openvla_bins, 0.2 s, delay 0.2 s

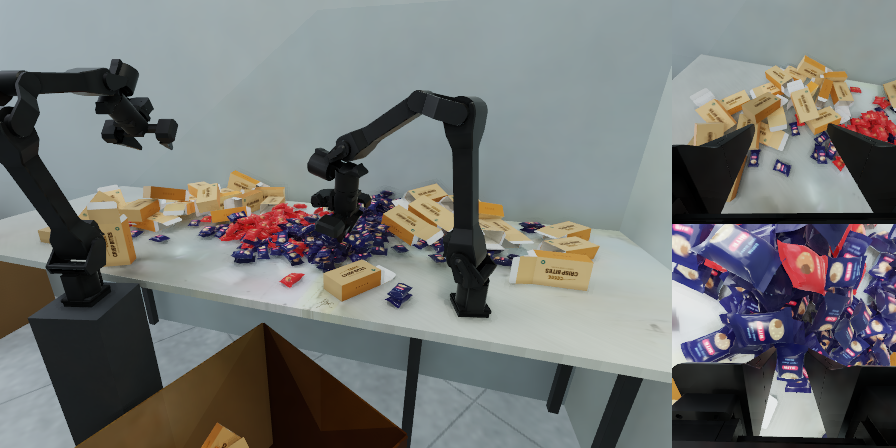R 20 30 890, -4 82 58, 51 -48 71, 28. L -511 -218 960, 4 37 93, 100 0 -5, 86. Camera 405, 0 -94 -35

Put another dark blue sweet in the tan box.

128 128 127 128 128 129 65 128 128 128 128 128 128 255
